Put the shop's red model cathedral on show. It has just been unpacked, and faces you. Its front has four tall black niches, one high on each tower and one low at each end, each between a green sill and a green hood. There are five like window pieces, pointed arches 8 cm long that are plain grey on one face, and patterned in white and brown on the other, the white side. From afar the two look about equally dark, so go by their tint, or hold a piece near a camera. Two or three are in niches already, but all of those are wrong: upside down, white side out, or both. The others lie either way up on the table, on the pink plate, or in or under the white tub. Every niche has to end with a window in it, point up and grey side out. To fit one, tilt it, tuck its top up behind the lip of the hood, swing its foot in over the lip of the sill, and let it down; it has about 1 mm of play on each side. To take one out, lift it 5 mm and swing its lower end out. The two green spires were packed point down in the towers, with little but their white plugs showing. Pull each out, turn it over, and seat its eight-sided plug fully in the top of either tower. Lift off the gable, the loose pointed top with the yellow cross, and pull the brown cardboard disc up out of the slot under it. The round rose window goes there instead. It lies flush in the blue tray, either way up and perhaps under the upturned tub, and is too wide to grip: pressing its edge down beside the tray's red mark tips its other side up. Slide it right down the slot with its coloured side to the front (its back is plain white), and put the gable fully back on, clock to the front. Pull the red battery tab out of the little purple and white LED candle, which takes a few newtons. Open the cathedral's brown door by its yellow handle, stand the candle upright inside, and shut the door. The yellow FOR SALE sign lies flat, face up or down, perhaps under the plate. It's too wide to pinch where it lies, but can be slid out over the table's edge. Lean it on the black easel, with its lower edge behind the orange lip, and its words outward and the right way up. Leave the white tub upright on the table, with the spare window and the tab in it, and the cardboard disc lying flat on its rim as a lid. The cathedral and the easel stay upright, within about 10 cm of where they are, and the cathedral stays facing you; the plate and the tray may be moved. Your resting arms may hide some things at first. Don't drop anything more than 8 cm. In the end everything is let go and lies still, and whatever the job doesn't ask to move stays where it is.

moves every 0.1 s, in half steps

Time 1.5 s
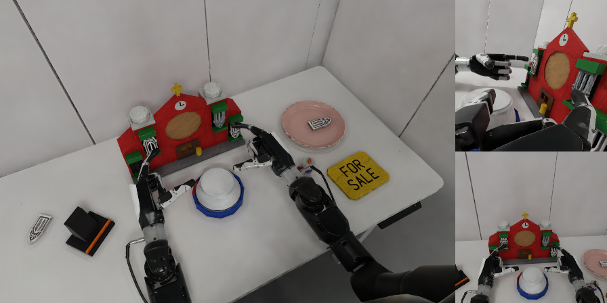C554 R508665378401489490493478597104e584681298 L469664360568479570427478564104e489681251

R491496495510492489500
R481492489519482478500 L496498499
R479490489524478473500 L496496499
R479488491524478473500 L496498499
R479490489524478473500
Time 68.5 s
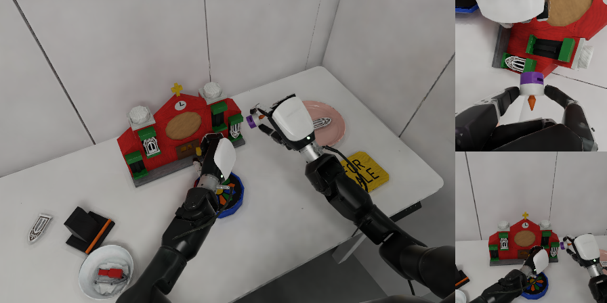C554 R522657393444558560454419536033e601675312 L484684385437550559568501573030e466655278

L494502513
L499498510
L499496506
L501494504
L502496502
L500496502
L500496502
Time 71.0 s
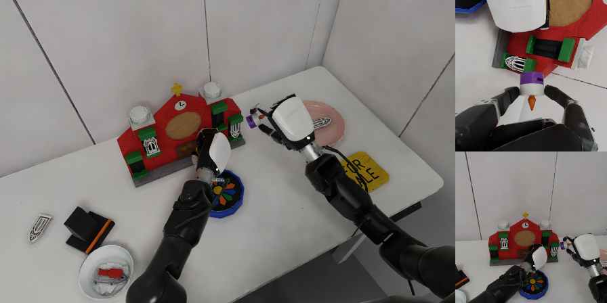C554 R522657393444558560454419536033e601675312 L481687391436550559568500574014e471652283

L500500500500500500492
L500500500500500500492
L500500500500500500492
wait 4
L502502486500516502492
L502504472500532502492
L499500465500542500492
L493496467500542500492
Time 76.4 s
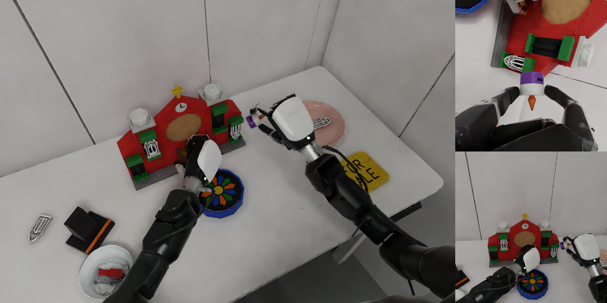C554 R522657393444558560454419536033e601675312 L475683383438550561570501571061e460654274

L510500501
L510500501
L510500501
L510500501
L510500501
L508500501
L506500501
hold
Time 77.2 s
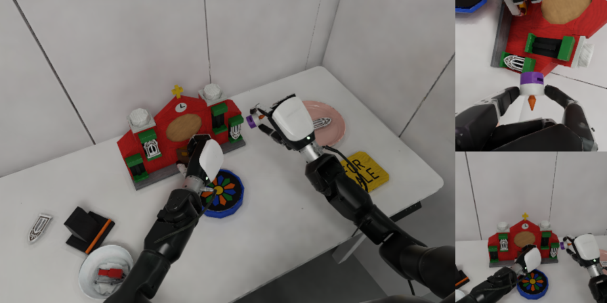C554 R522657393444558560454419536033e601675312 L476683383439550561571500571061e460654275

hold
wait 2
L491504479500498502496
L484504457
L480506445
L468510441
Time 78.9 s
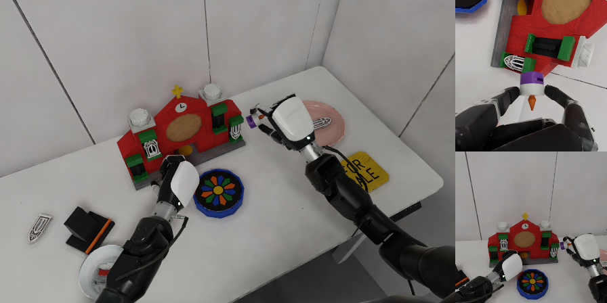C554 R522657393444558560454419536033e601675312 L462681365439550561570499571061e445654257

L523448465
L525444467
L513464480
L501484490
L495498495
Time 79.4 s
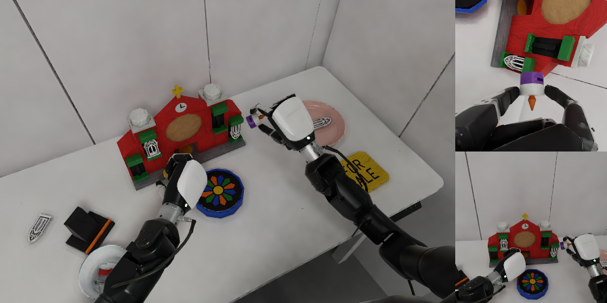C554 R522657393444558560454419536033e601675312 L468672360440550562571498570061e442653254

L490502497
L492502497
L492502497
L494502499
hold
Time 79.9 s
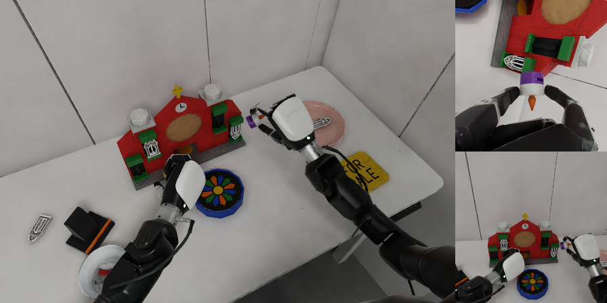C554 R522657393444558560454419536033e601675312 L467673360439550562571499571061e442652254

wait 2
R479512489508490487490 L492492497504496484500
R457524478516482476490 L487486494506494469500
R443530472520476471490 L479482491509492463500
R443530474520476471490 L477484491509490463500
R447528476520476471490 L477486491510490461500
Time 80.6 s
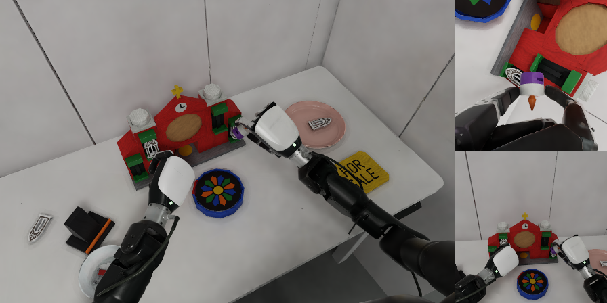C554 R512663387447560559435426517033e601672317 L463669359450562561563479574061e442655250

R449528477520476471490 L481484491510490461500
R448526479522476471490 L481484491510492461500
R448526479522476471490 L483484492512492461500
R450524479522476471490 L481484491511490463500
R450524479522476473490 L481486489510490461500
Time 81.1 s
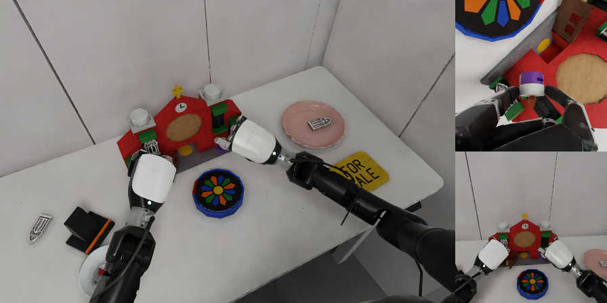C554 R502669382450562560420441494033e599667324 L458665357465570562549456576061e443658245

R452524479520476473490 L483486490512492461500
R452526479520478471490e481456548 L483484492512492461500
R452524479522478471490e479452552 L483486492512492461500e530534486
R452522481524476471490 L483486492512490461500e534536487
R454518485524476473490 L485488492512492459500
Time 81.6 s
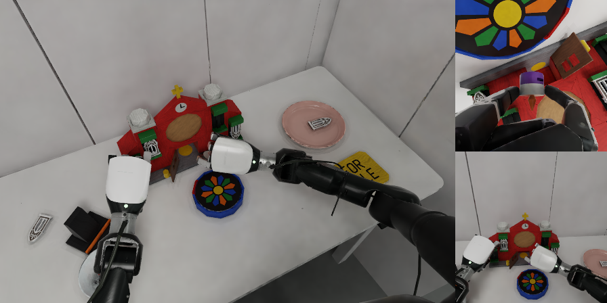C554 R490677377453563562412467467033e593658334 L452660355486572568523436573061e447664241

R458518486522476473490 L485490492512492459500
R461516490522476471490e464442543 L483488492512492461500
R465514491522476471490e461436545 L481486491512492461500
R473512508522480475490 L483486492512492461500e539530497
R479510521517486480490 L483486492511492463500e542530500
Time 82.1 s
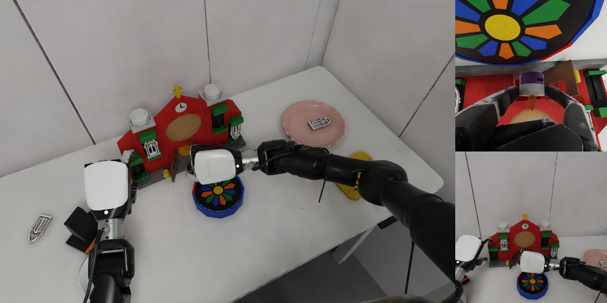C554 R483682374455563563415491448033e586648341 L448656353503568574499426568061e452669240

R489508521512494488490 L493494495510494475500
R490506515505498495490 L500504498504498488500
R490508511e480478509 L506504501
R490510513e480476509 L506502501
R492508517 L504502501
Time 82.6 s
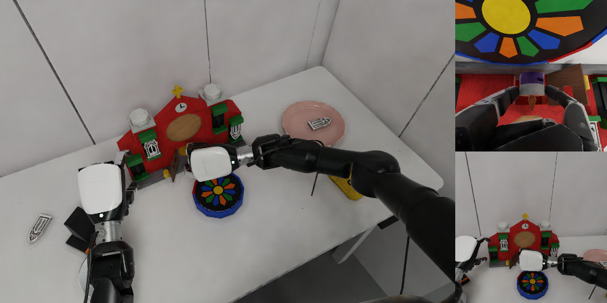C554 R481684379457563565416498446033e580643344 L447655352509564576489425565061e456671240

R492506517
R492504513
R492504511
R495502507 Le512506504
R495500503 Le510506503
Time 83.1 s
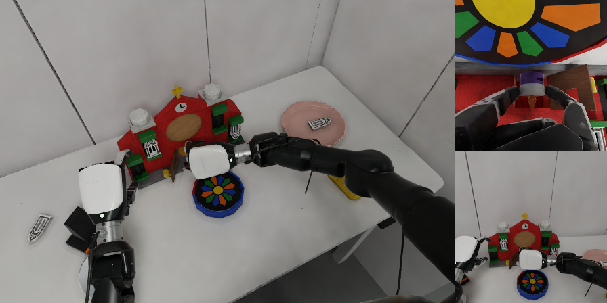C554 R480686381457563565416498446033e577642343 L447655352509564576489424565061e457672240

R498498502
R498496502
hold
hold
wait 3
R495504509502500500490
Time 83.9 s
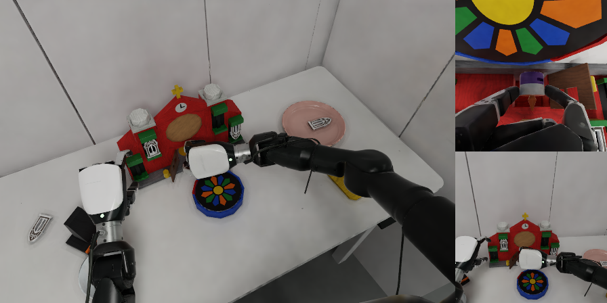C554 R480685382457562565416498446033e576641343 L447655352509564576489424564061e457672240

R489506519
R484510526
R484508528502500500490
R487512520
R492518513
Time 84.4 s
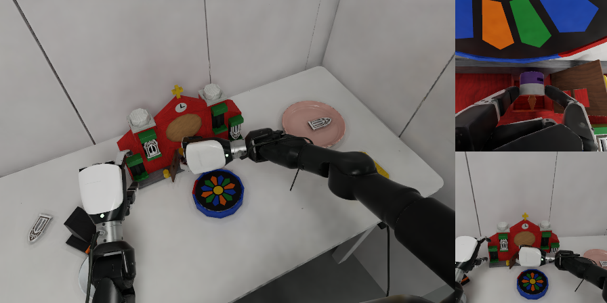C554 R477687386456561565416497446033e567641341 L447655352509564576489424564061e457672240

R497516504502502498524
R500510500500502498524
R502504500500500500514
R502502500500500500505
hold
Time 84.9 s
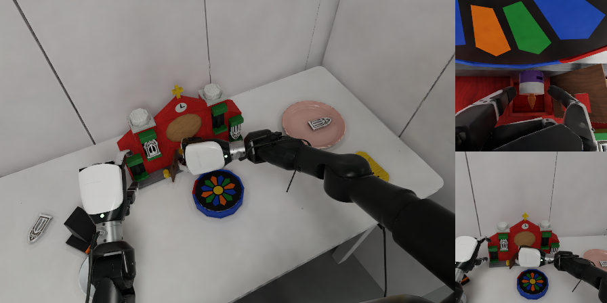C554 R476688387456561566416498446044e565641340 L447655352509564576489424564061e457672240

hold
hold
R508498489
R513496480
R516496474
R519498478
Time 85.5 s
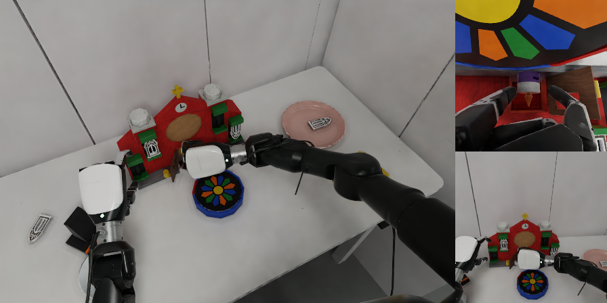C554 R477687383456560567416499446044e571642342 L447655352509564576489424564061e457672240

R514498484
R512500486e527494510
R512500486e523492509
R514500486
R510496487
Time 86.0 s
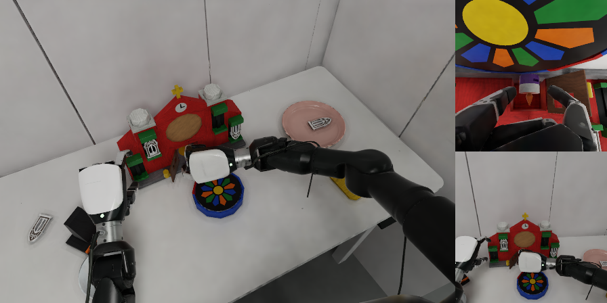C554 R480687380456561566416499445044e577642343 L447655352509564576489424564061e457672240

R505496493
R504502499
R504502501
hold
hold
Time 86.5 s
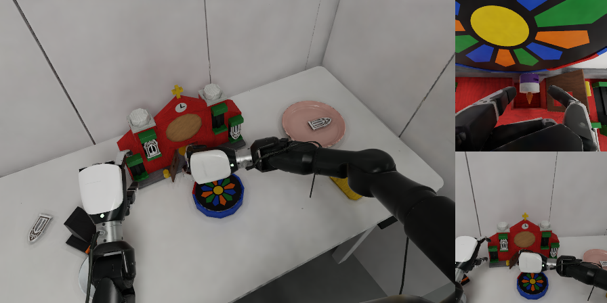C554 R480687379456561566416499445044e578642344 L447655352509564576489424564061e457672240

hold
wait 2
R503472510489504507500 L512510512498500512495
R505444523480508513500 L525522524496500526495
R508440527482506514500 L531524527497500524500
R510432528483506520500 L538522532498504526491
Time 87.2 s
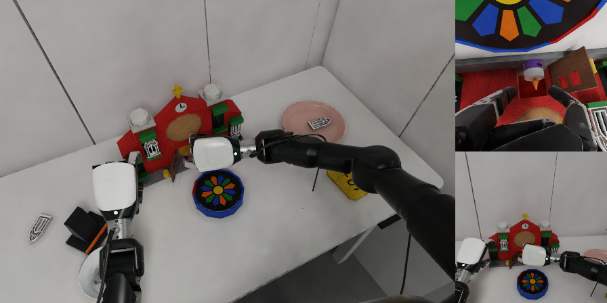C554 R482679382454565561414486451044e581640345 L451660356499567574500426567055e458672242

R509426520478506527500 L537524536496504532491
R508450513487504518500 L527516526497504520500
R511456510489506521500 L531514525497506520493
R513448506484506528500 L535520527496508530492
R517438506481510534500e533506499 L548528531493512535489
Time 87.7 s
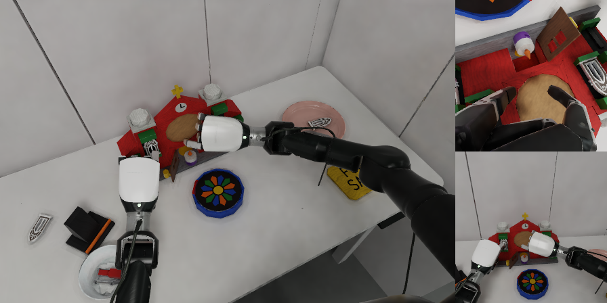C554 R483667384445563555417464457044e585640345 L456665361486569572517431570040e459671246

R525440512483514534500e537510497 L554530530493514535493
R528452504486514530500 L555528526495514536490
R529464496480514527500 L555528524495516536493
R531470494474518525500 L555526522497516536490
R535474499473520520500 L554526520497516536494
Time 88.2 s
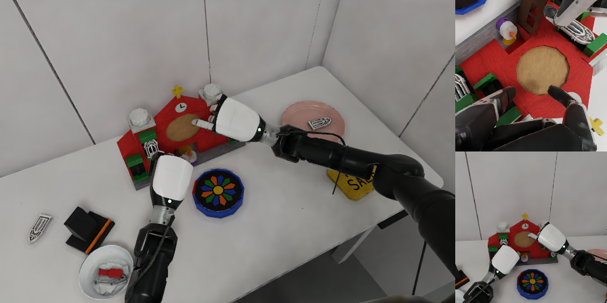C554 R489654386437557553426436480044e594645343 L469674367471565570548446570017e459669252

R537482497470518514500 L552524517497518534493
R536486499467518507500 L550522517497518534500
R542488506467518503500 L542520516499518534500
R545486510467516503500 L540518516499518534500
R555486522467516503500 L532518517499516536500
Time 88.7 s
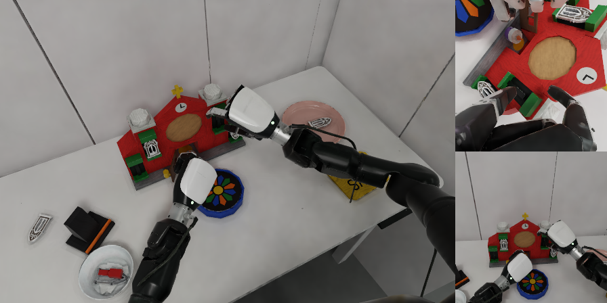C554 R497652386441567544428431508044e602649340 L478680369463558572568464564009e459666257

R562486533467516503500 L528518518497516536500
R565486543471518508500e533512484 L519516521497514536500
R566484550474520512500e525520479 L513514524497512536500
R544492530482512512500 L508504517499506524500
R537500527486510516500 L503502521497504524500
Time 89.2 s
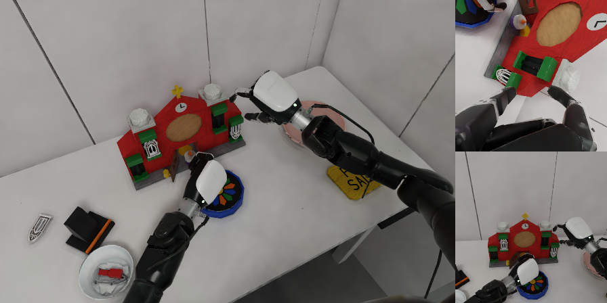C554 R511650396442573536436432535044e609650338 L482685373455549575581487558009e458662263

R534500529485512520500 L501506522496504526500
R534502531486512516500 L499506522497502524500
R528506528490512517500 L496504526500502512500
R523504523491512519500e491530477 L494506527
R522510519492510517500e489532476 L490508525
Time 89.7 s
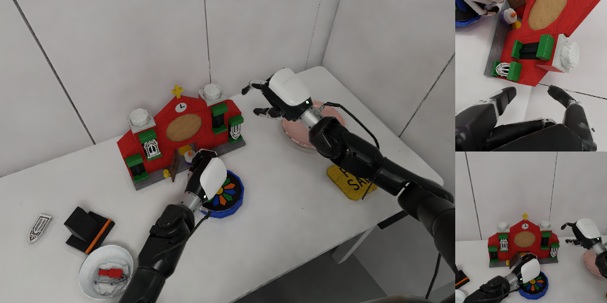C554 R517650401435568534449428547044e610654334 L480688378449544574582500557009e459659269

R516510514492508515500 L493502521
R513510510494506515500 L500496514
R509510505496506516500 L503494508
R507512505496506516500 L505492505
R507514505496506516500 L504494503
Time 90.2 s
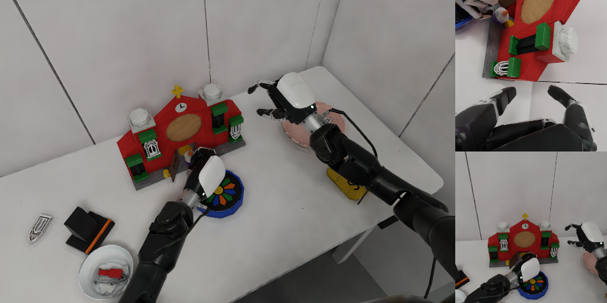C554 R521652404429561535462425554044e608660330 L479689380449544574582501557009e461658271

R507512505496506514500 L504494503
R504508501497504510500 L504494503
Re490512488 L504496503
hold
hold
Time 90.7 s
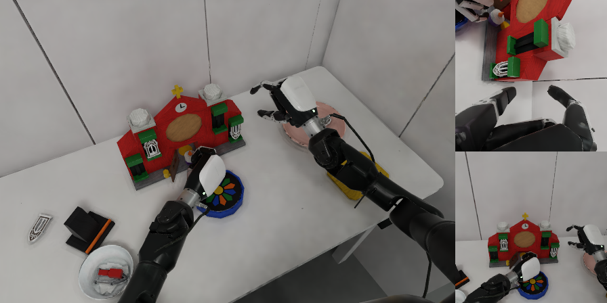C554 R522653404426557535468424556044e606662328 L480689380449544574583500556009e461658271

hold
hold
hold
hold
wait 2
L497502506
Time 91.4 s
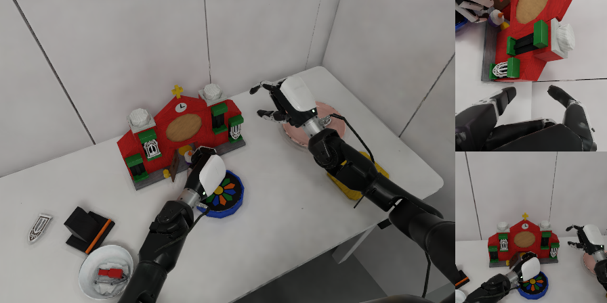C554 R521653404426557535468424556044e606663328 L480689381449543574583500556009e461658272

L492506511
L489506519
L489502521
L491500523
L488498525
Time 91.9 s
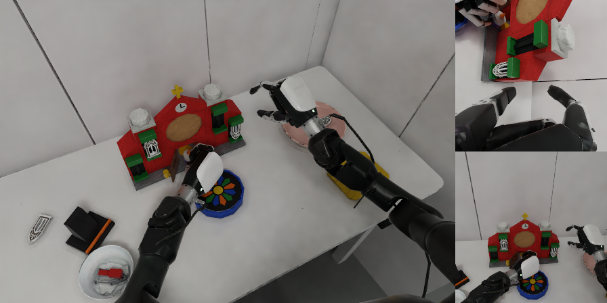C554 R521653404426557535468424556044e606663328 L478690384450544575583500556009e464656275

L488498525
L488496525
L488496527
L488496529
L488496529
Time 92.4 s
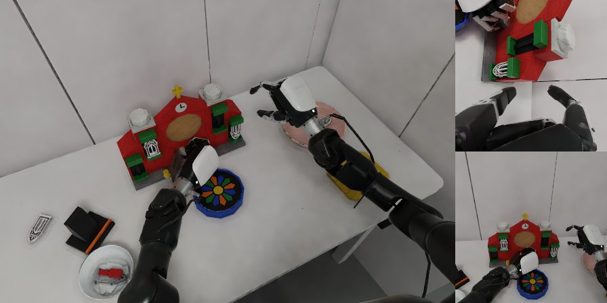C554 R521653404426557535468424556045e606663328 L475690390450544575583500556009e469652282

L488496529
L493496519
L499496510
L513500482
L524500457498498502500
